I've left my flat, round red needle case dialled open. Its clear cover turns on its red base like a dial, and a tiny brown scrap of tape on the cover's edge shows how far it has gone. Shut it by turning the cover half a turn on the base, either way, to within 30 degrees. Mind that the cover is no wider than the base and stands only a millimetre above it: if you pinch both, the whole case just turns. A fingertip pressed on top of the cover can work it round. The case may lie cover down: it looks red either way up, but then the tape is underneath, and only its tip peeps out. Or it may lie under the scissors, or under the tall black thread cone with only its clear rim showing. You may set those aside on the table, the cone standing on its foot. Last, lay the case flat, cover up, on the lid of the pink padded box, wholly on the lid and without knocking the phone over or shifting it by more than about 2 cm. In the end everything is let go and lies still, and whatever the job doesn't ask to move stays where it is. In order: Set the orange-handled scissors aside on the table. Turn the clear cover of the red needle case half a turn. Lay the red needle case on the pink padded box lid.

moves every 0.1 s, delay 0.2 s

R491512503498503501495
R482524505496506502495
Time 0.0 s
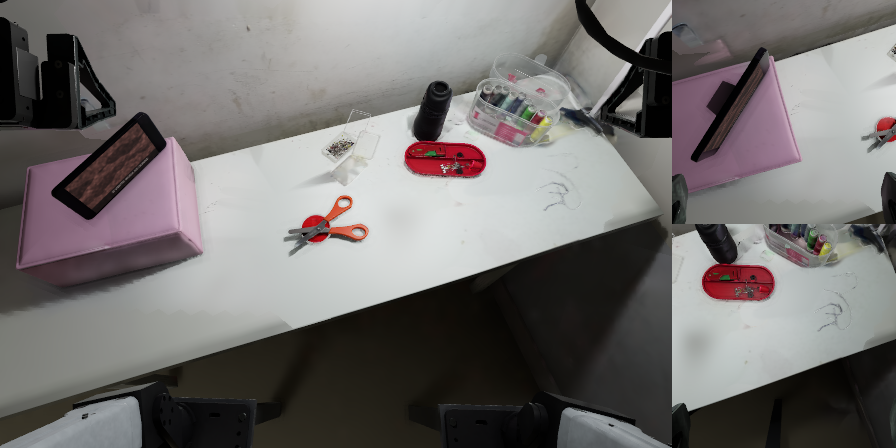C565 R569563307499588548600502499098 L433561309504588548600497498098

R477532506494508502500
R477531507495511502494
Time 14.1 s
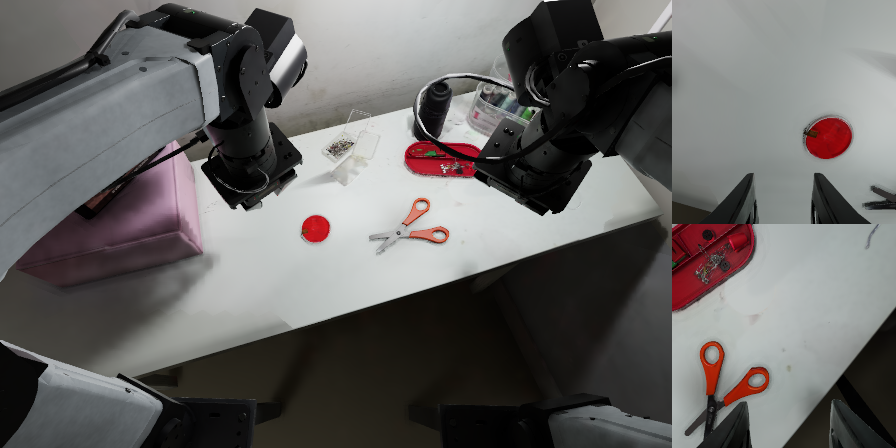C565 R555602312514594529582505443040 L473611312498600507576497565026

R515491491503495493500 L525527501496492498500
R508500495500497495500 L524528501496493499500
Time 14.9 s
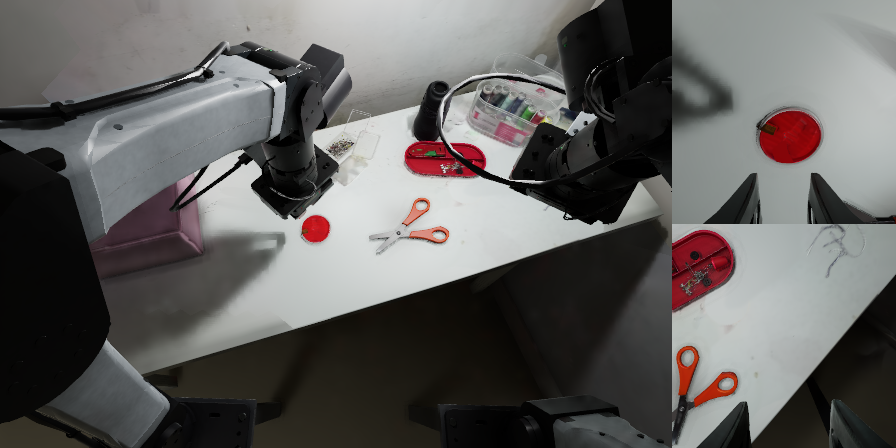C565 R561598308519592533586501448040 L485623314502600504569496573026

R501498502 L504513494496497501500
L503512494496498501500
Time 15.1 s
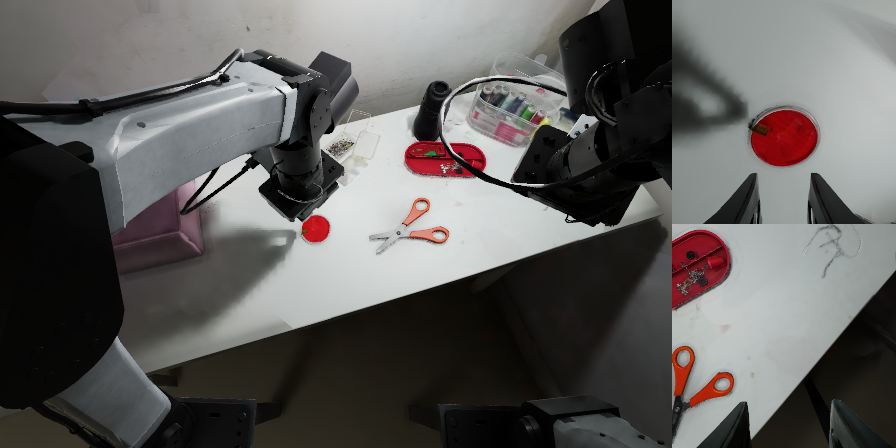C565 R561598307520592534586501448040 L486625314502600503568496573026

L503513493496498502500
L503514493495498502500
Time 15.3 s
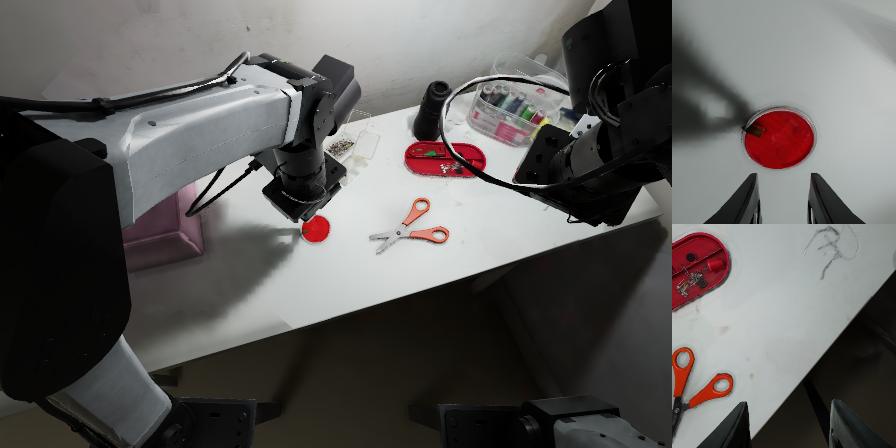C565 R562597308520592534586501448040 L488626315503600504567495574026

L501512492495498502500
L499509492496499502500
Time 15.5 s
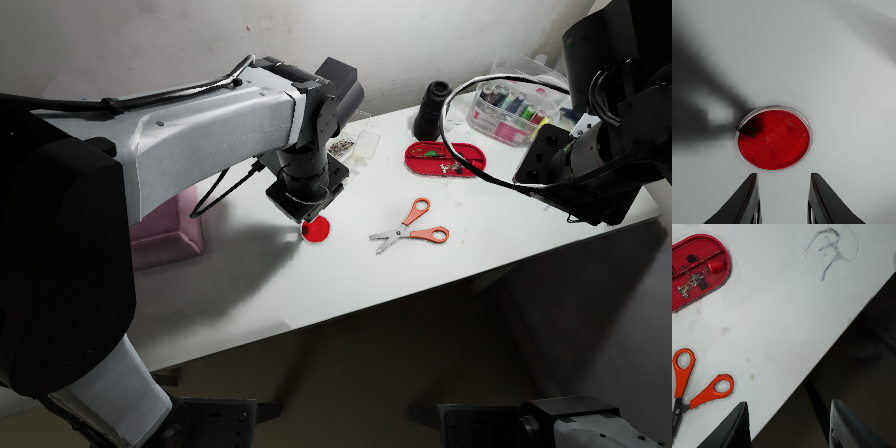C565 R562597308520592535586501448040 L488627315503600503567496574026

L498506493496499502500
L498505492496499502500
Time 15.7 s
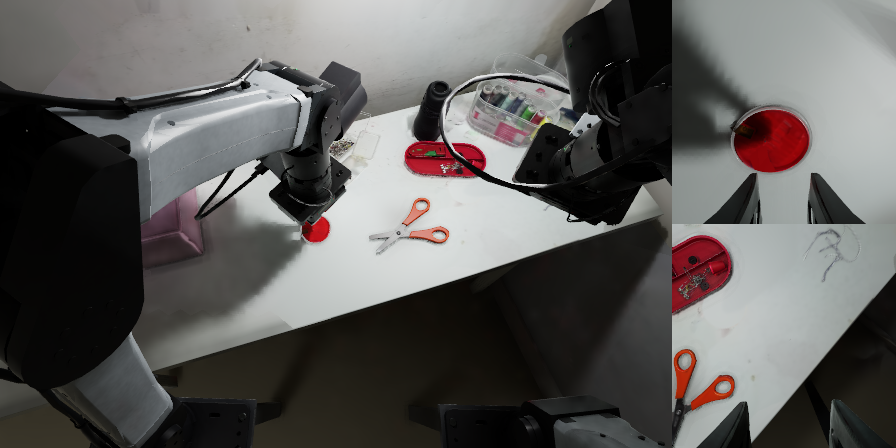C565 R561597308520592535586501448040 L489628315503600503567496574026

L497505492496499502500
L497505492496499502500
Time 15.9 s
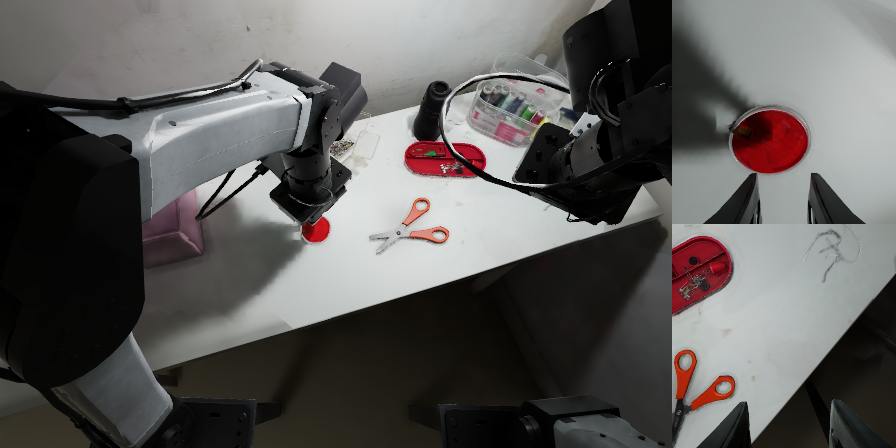C565 R561597308520591535586501448040 L489628315503600503567496575026

L497505492496499502500
L497504493496500502500
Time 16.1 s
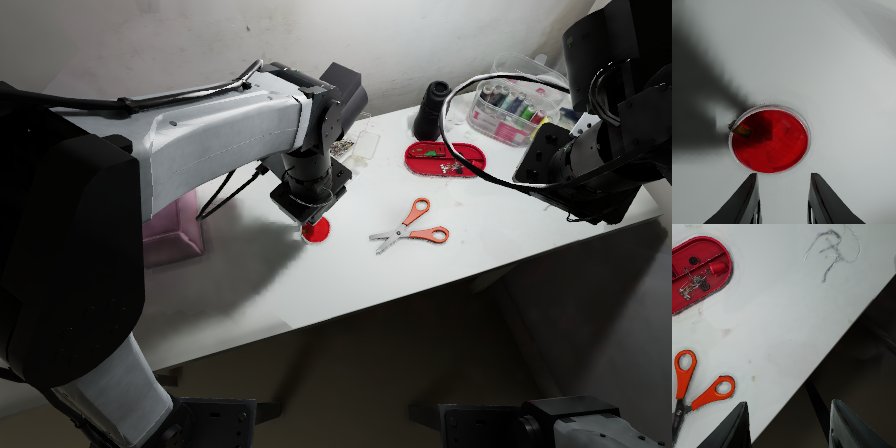C565 R561597308520591535586501448040 L489629315503600503566496575026

L497502494497500502500
L498500496
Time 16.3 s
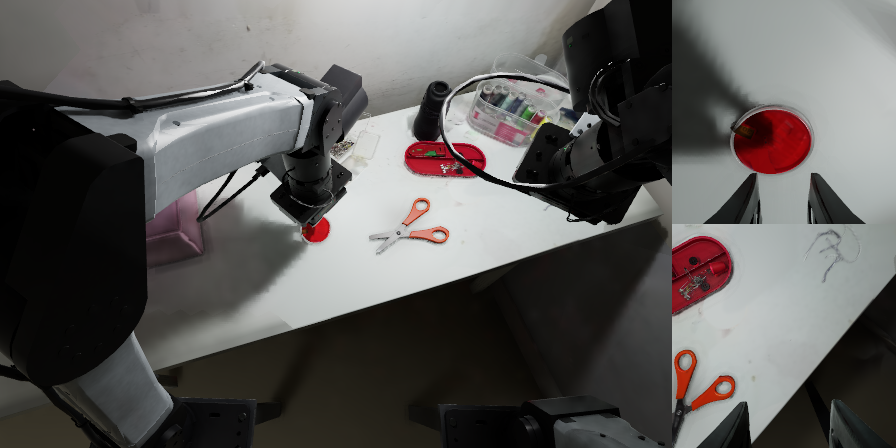C565 R561597308520591535586501448040 L489629314502600501566498575026

L499499498
hold
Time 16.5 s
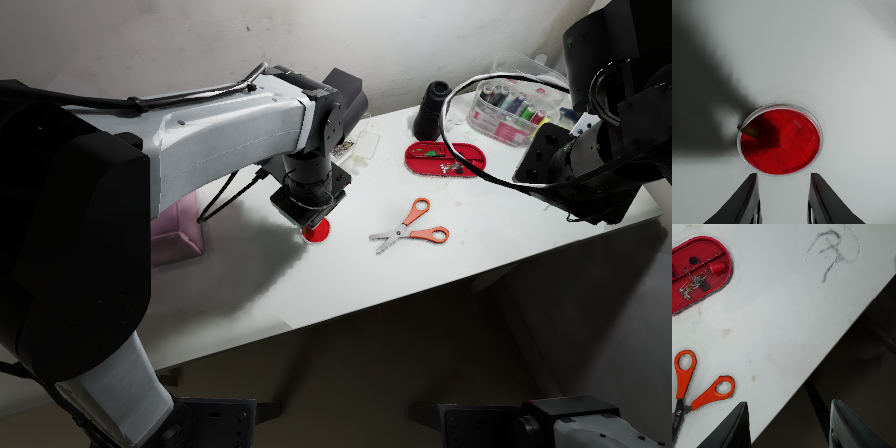C565 R561597308520591535586501448040 L488630313501600499566500575026

hold
hold
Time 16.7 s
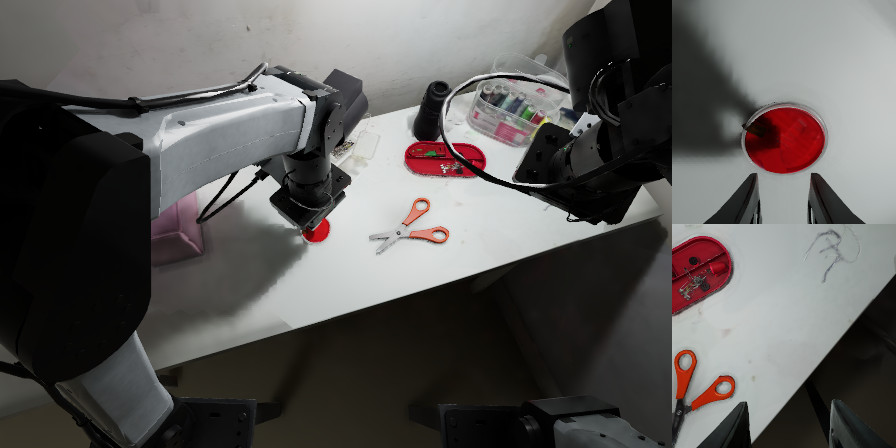C565 R561597308520591535586501448040 L488630313501600499566500575026

hold
hold
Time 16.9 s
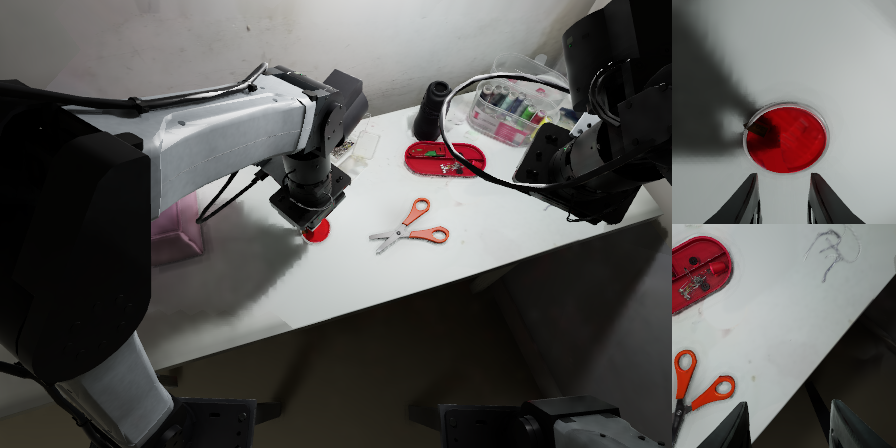C565 R561597308520592535586501448040 L488630313501600499566500575026

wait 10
L500506502
L501511502
L501515502
L500515500
L499516499
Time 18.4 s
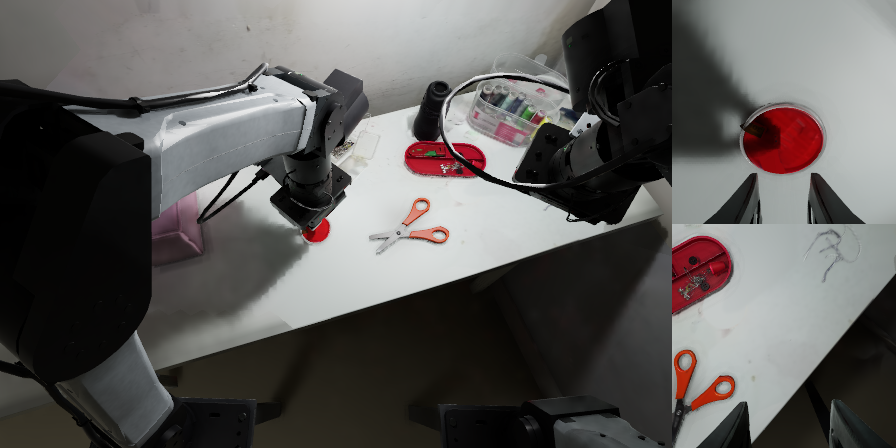C565 R561597308520592535586501448040 L488631313501600500566500575026

L500514500
L500515500
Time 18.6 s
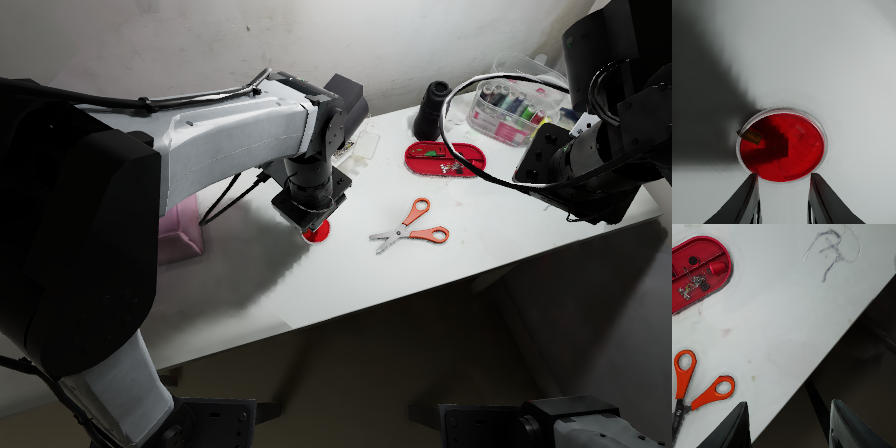C565 R561597308520592535586501448040 L488632313501600499566500575026

L500516500
L499516499
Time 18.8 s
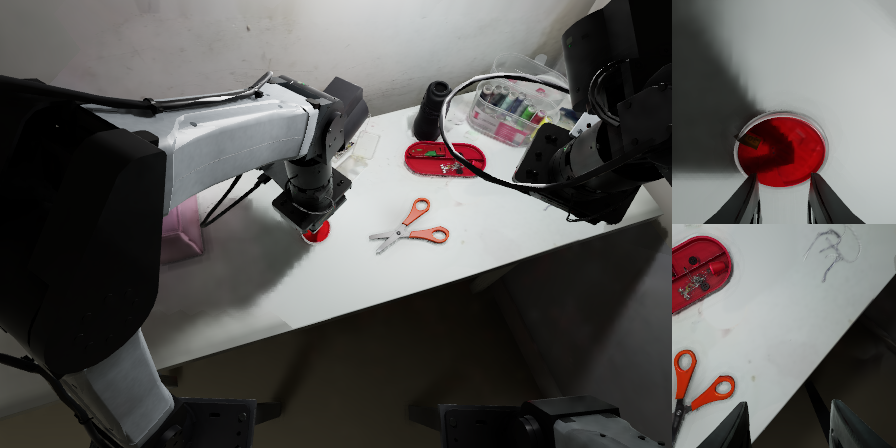C565 R561597308520592535586501448040 L489634313501600500566500575026

L499514499
L499511499
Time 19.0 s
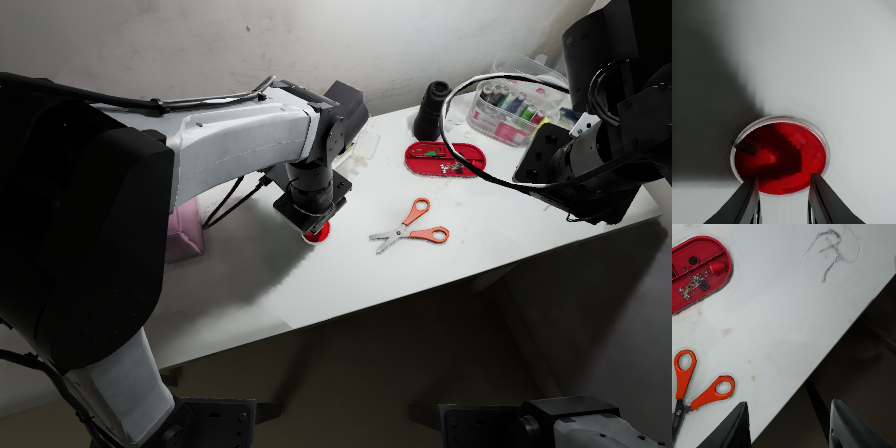C565 R561597308520592535586501448040 L489635313501600500566500575026

L500508500
L499507499
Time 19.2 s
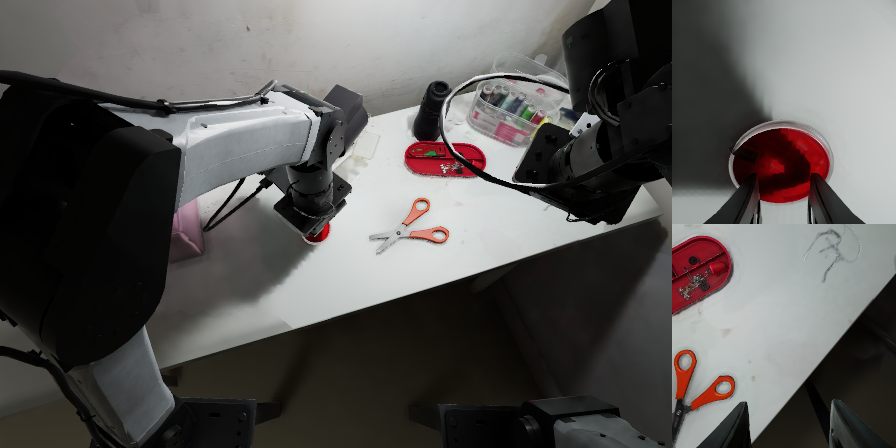C565 R561597308520592535586501448040 L489636313501600500566500575026

L499507499
L499506499
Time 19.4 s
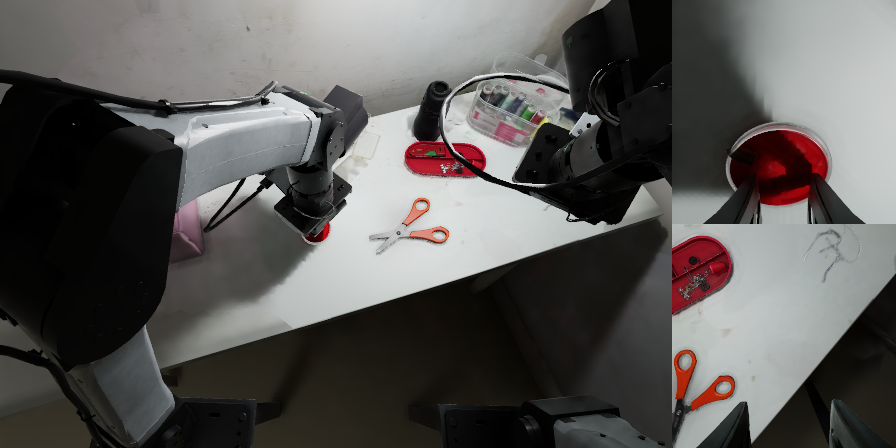C565 R561597308520592535586501448040 L489636313501600500566499575026

L498506498
L498505498
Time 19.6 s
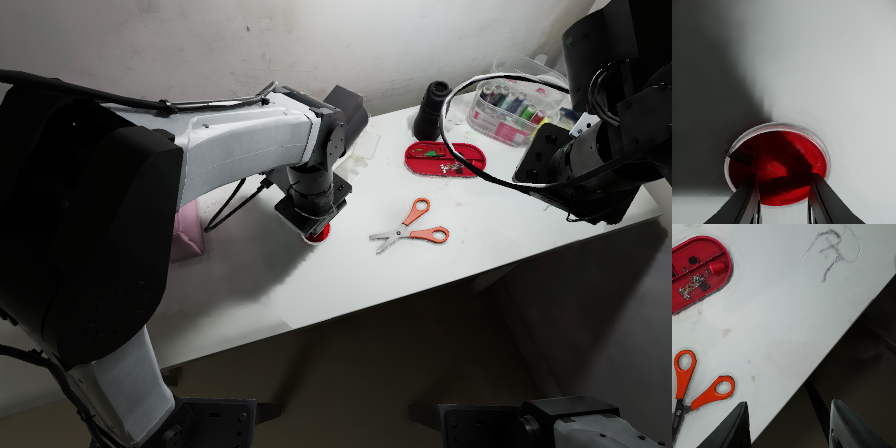C565 R561597308520592535586501448040 L489637313501600500566499575026

L499504499
hold
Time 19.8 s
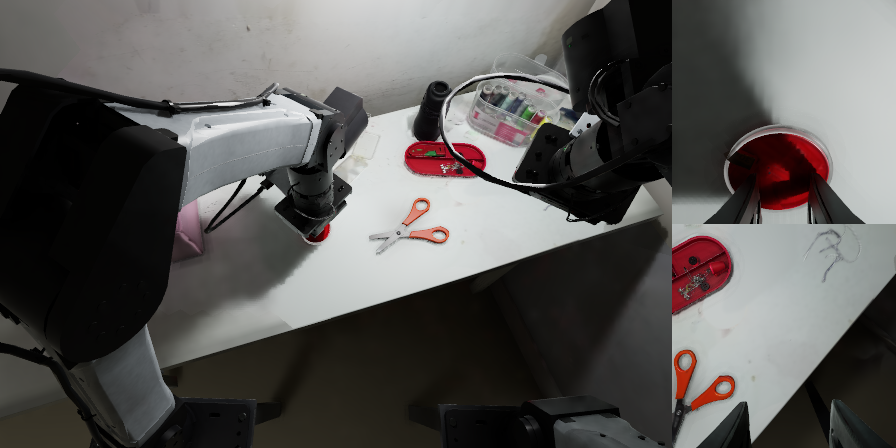C565 R561597308520592535586501448040 L488637313501600500566500575026

hold
hold
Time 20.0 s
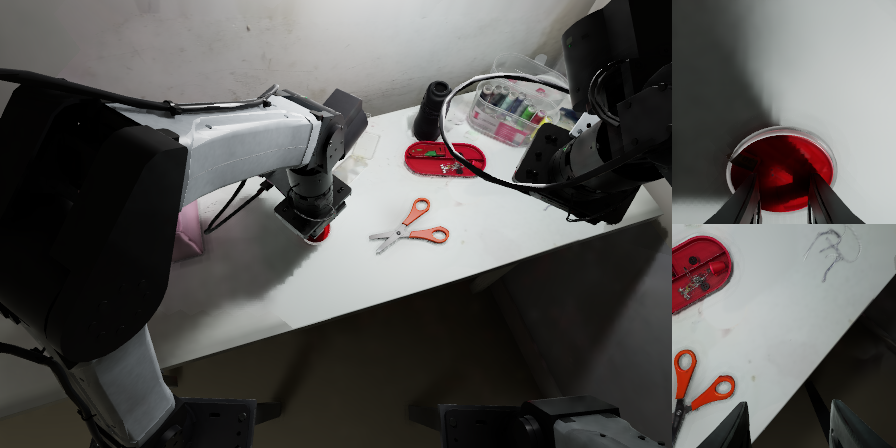C565 R561597308520592535586501448040 L488637313501600500566500575026

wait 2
L499502500
L499503499
L499504499
L499504499
L499503499
L499503498
L499503498500523500500
L499503498500545500500
L499503498500564500500
L499502499500574500500
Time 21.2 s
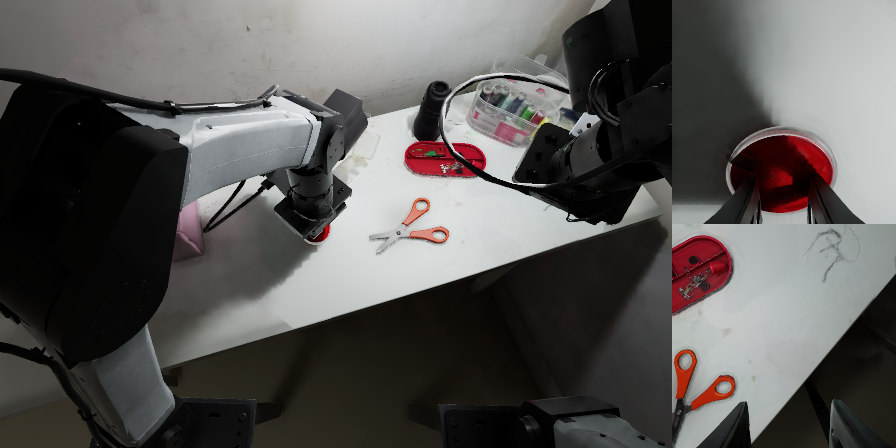C565 R561597308520592535586501448040 L488637313501600499576500565026

L499501499500580500500
L499501499500582500500
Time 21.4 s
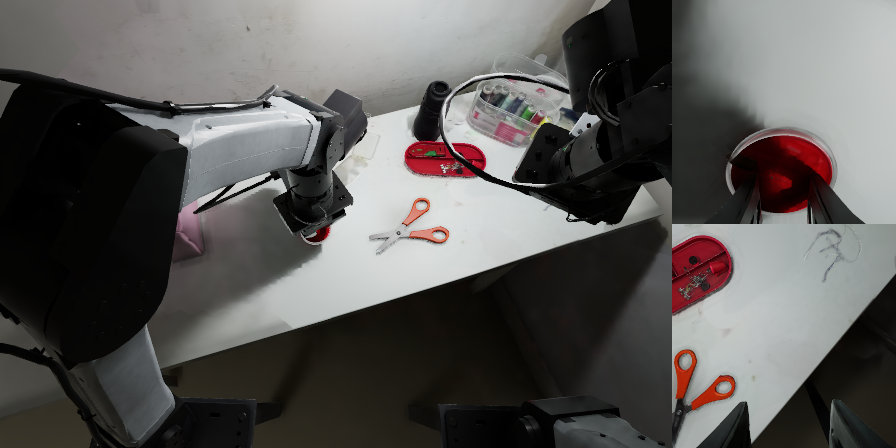C565 R561597308520592535586501448040 L488637313501600498596500528026

L500500499500583500500
L500500499500584500500
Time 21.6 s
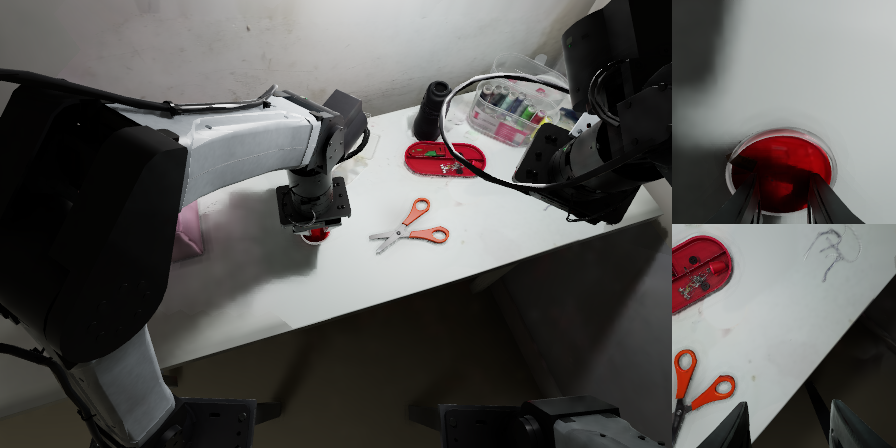C565 R561597308520592535586501448040 L488637313500600497599499490026

L500499500500584500500
L501499500499584499500
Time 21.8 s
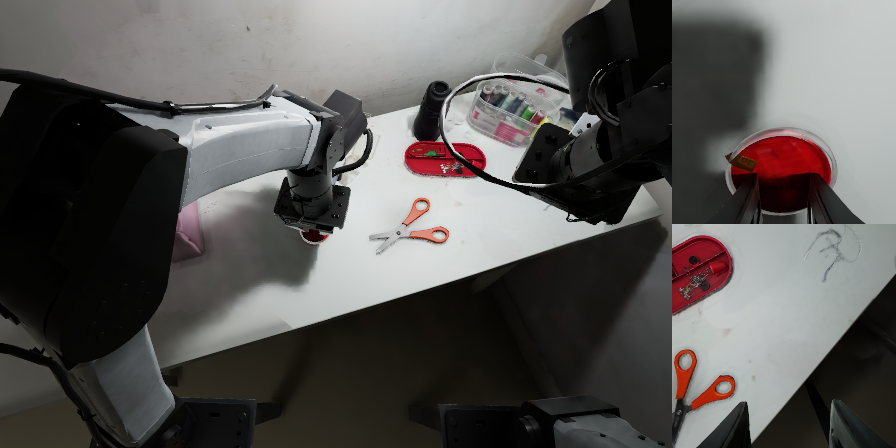C565 R561597308520592535586501448040 L487637313499600497588499452026

L501498500499584499500
L502499500499584499500
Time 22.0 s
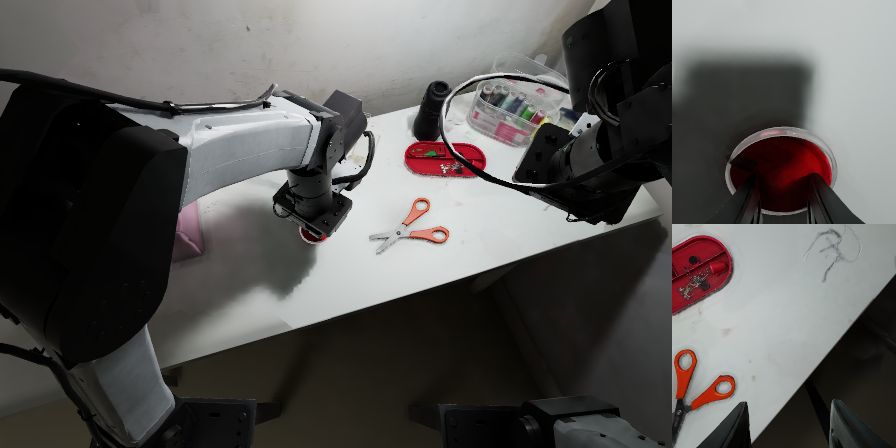C565 R561597308520592535586501448040 L487637313498600497563499422026

L503498500499585498500
L503498500499585498500
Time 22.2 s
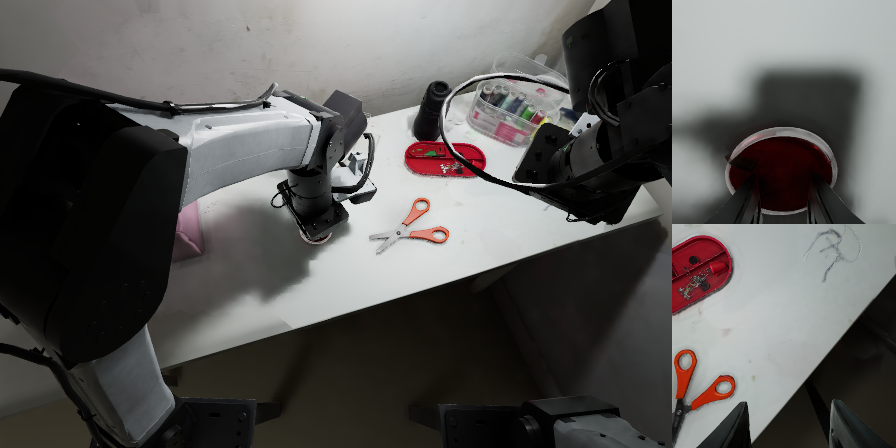C565 R561597308520592535586501448040 L487637314497600497537498407026

L503498500499585498500
L503498500499584498500
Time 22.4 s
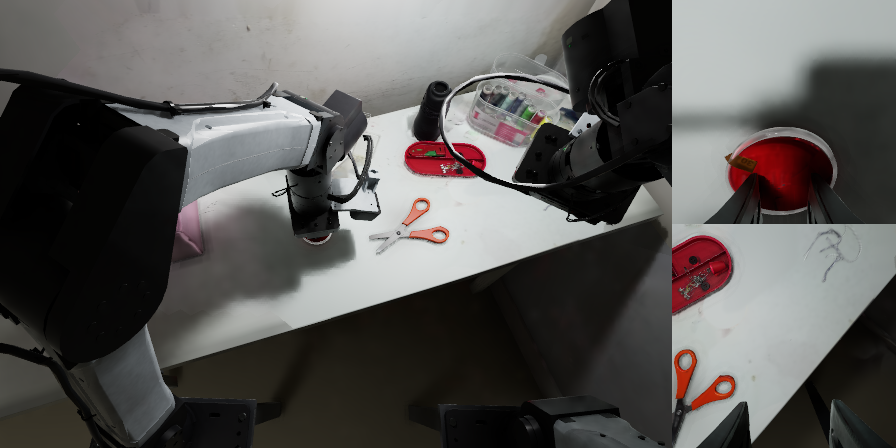C565 R561597308520592535586501448040 L487637314496600498498497400026

L503498500499562498500
L503498499499539498500
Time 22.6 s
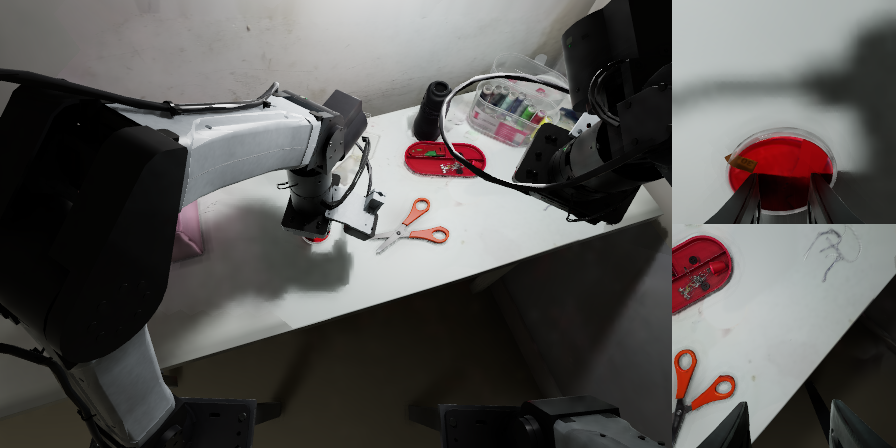C565 R561597308520592535586501448040 L487637315495600498460497409026

L503498499499521498500
L503497498499511498500
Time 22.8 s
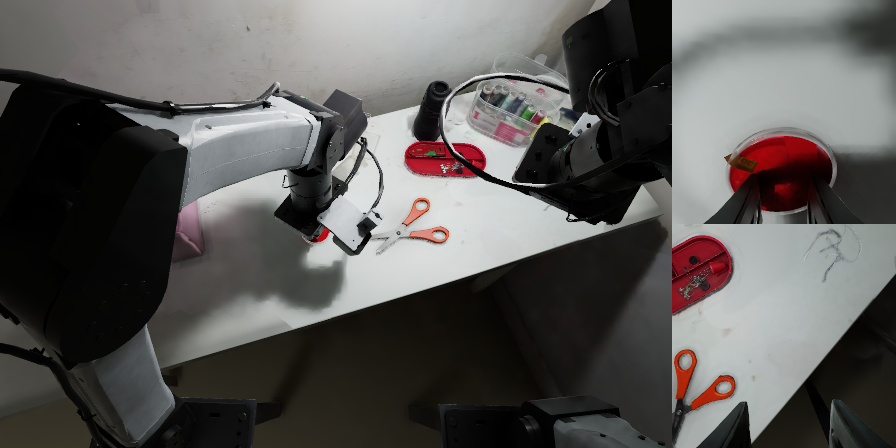C565 R561597308520592535586501448040 L487637315495600499437496422026

L500500500500500500500
L500500500500500500500
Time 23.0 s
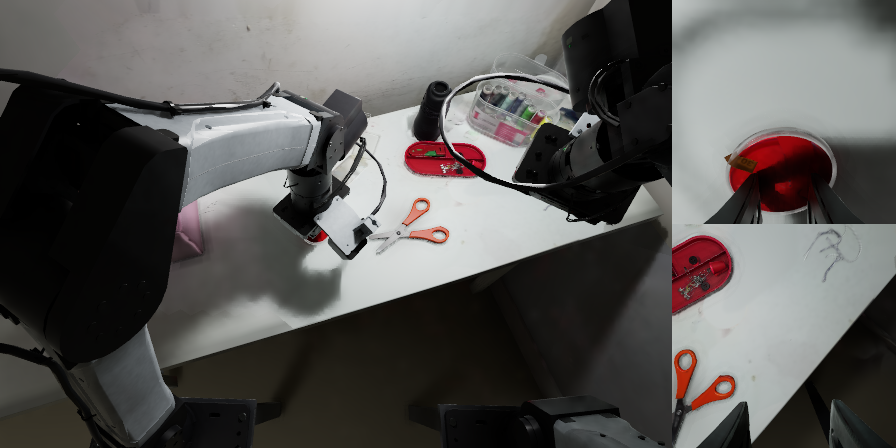C565 R561597308520592535586501448040 L487637315495600499434496425026

L500499500
L501498499
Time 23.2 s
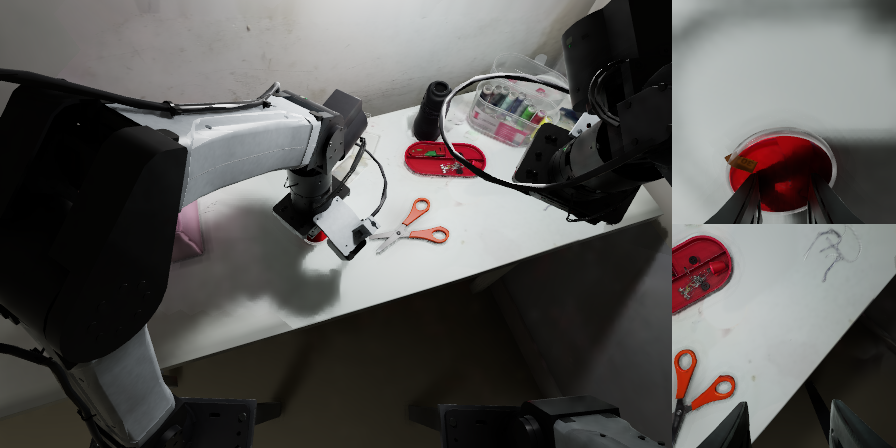C565 R561597308520592535586501448040 L487637315495600499434496425026

L501497499
L501496499
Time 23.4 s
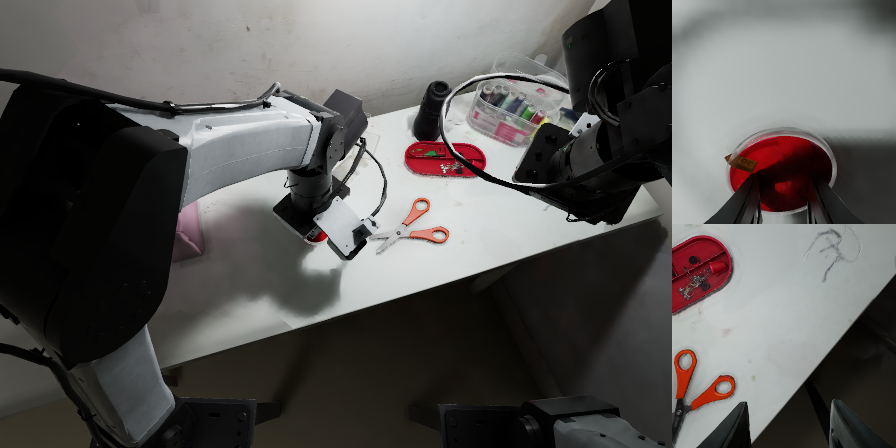C565 R561597308520592535586501448040 L487637315495600500434496425026

L501495499
L501494499
L501493498
L501493498
L501493498
L501493498
L501493498
L501493498
L501493498
L501493499
L501493498
L501493498
L501488498498500497500
L501482498497500495500
L501482498497501496500
L502482498498501496500
L504483500499501495500
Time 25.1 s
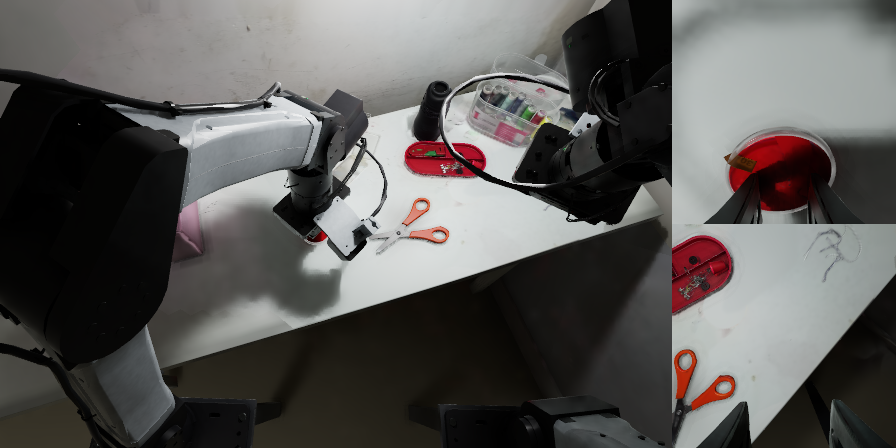C565 R561597308520592535586501448040 L487637314494600498434495425026

L504484501500500495500
L505484502500500495540
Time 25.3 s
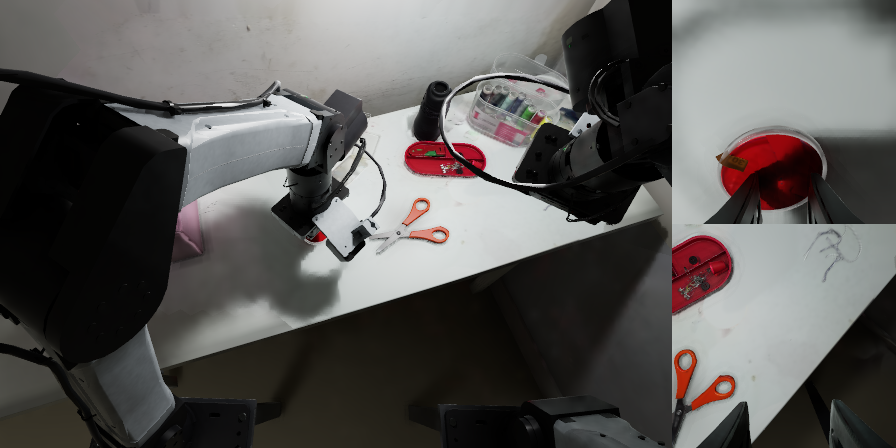C565 R561597308520592535586501448040 L486637314494600498434494425026

L505484501500500495540
L505485502500500495525
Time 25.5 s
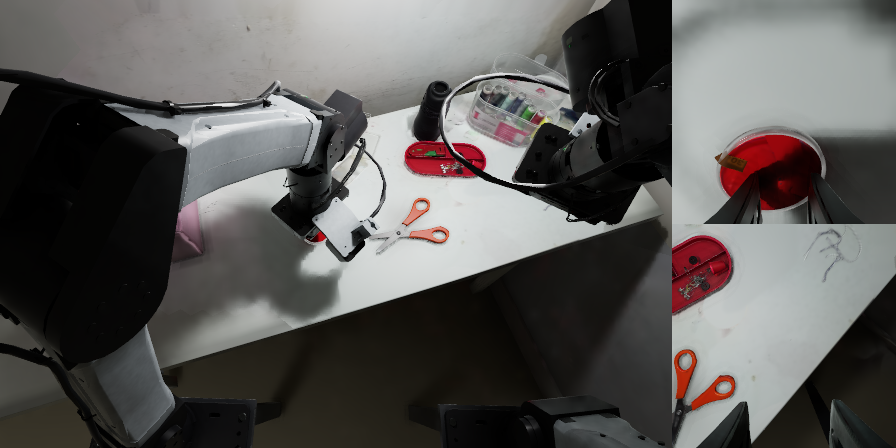C565 R561597308520592535586501448040 L486637314494600497434494425046

L504487501501501496505
L503491501
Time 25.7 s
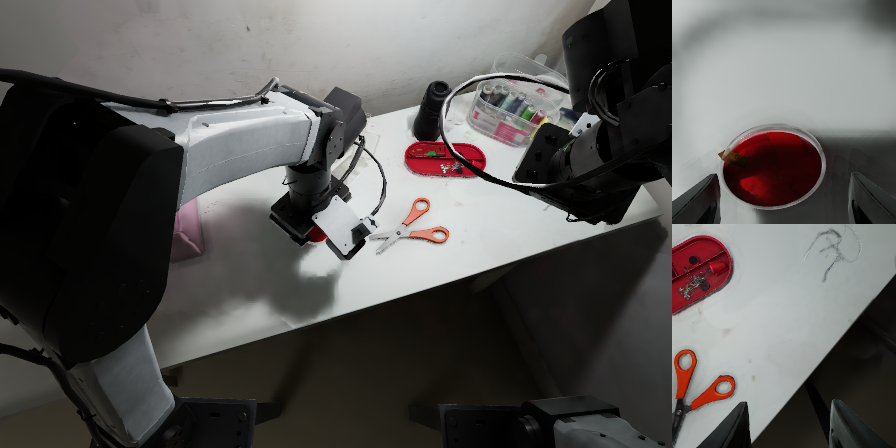C565 R561597308520592535586501448040 L487635314496600497434495425068

L501496500
hold
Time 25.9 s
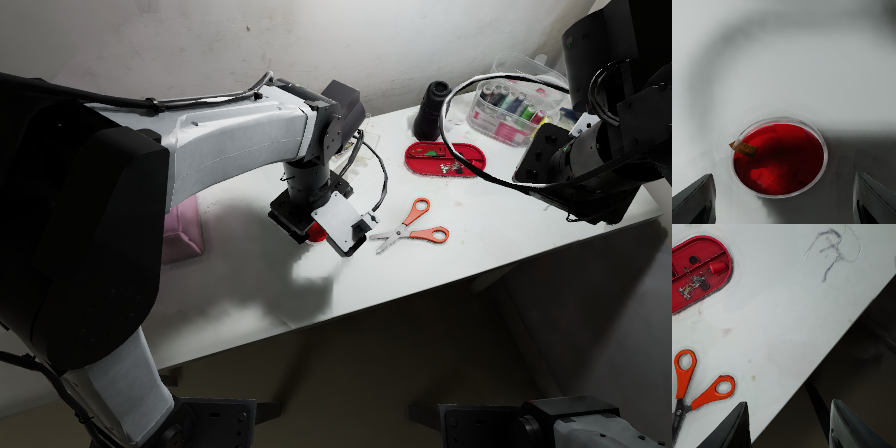C565 R561597308520592535586501448040 L487633314498600498433497425070

hold
hold
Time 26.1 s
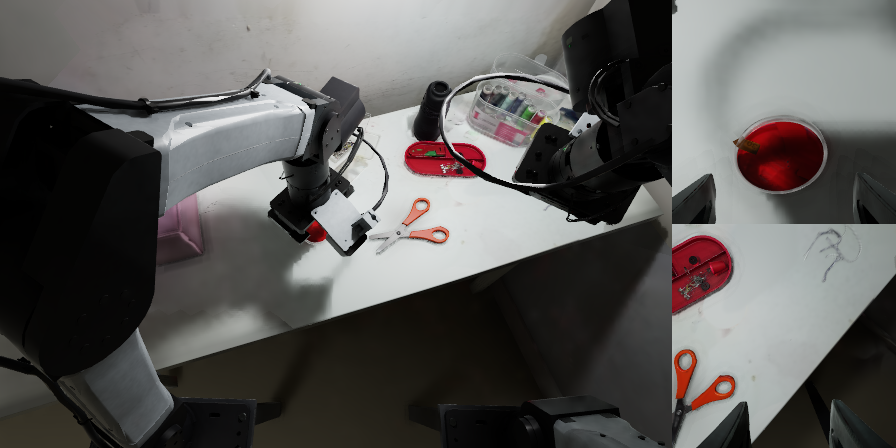C565 R561597308520592535586501448040 L488633314498600498433497426070

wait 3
L499506501
L499509502
L499511502
L499514502
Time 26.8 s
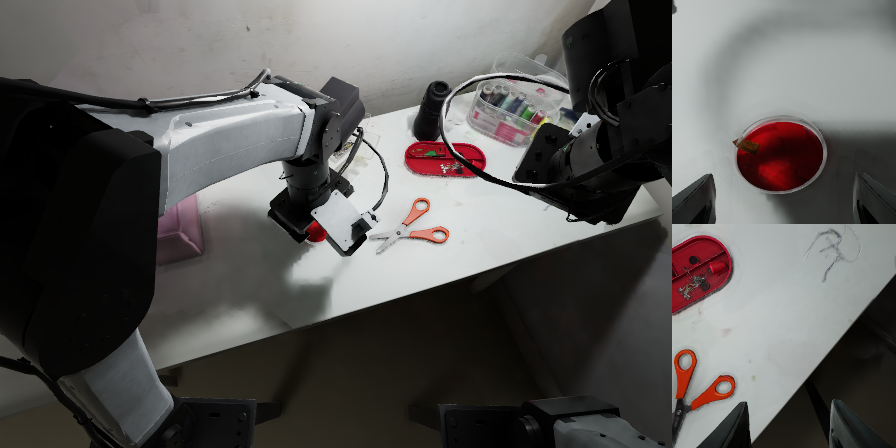C565 R561597308520592535586501448040 L488633315499600498433498425070

L498517500
L498520499
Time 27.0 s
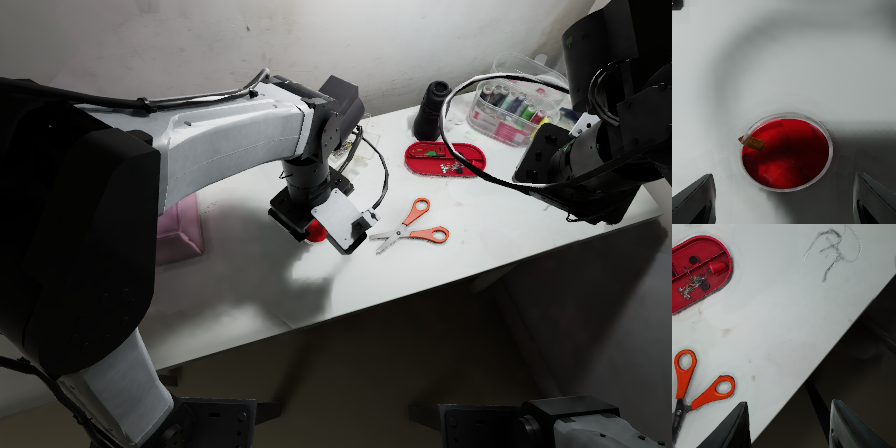C565 R561597308520592535586501448040 L488633316499600499433499425070

L497521497497500502500
L497521496497500502500
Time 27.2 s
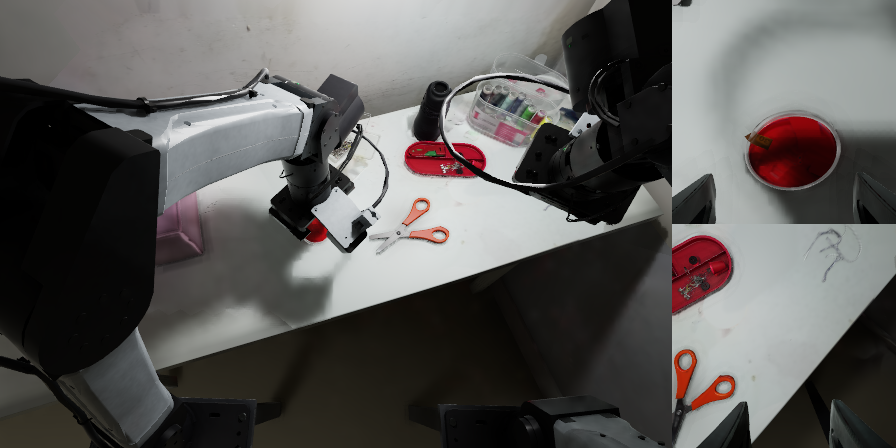C565 R561597308520592535586501448040 L488633316500600500433500425070

L497520496497500502500
L496518495497500502500
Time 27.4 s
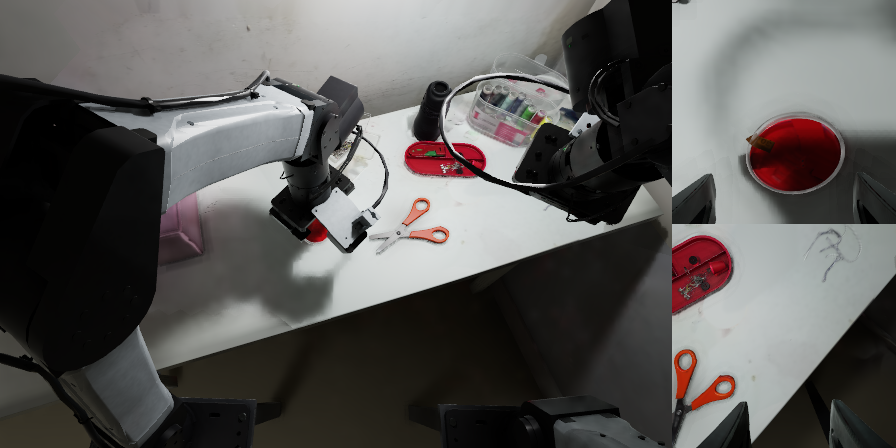C565 R561597308520592535586501448040 L488634316500600500433500425070

L497516495497500502500
L496516495497500502500
